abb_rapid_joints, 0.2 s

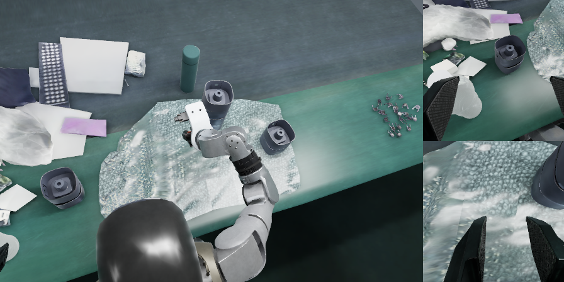R joints -44 -44 5 -3 104 74 -63, 348 -176 123, 61 3 -79, 7 -100 2, 34. L joints 36 63 101 -37 -58 84 -63, 162 283 272, 76 -29 -58, -35 -94 1, 82. Camera 2 -4 865, 37 -26 -89, -32 -94 14
T_ROB_R: MoveAbsJ [-43.6,-43.6,5.4,-3.0,103.6,73.8,-62.7], vmax, fine, tool0;
T_ROB_R: g_MoveTo 34.0;
T_ROB_L: MoveAbsJ [36.5,63.0,101.5,-37.1,-57.7,84.5,-63.1], vmax, fine, tool0;
T_ROB_L: g_MoveTo 82.2;

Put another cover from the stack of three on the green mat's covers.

T_ROB_R: MoveAbsJ [-38.2,-47.8,0.0,-4.2,103.0,73.0,-60.0], vmax, fine, tool0;
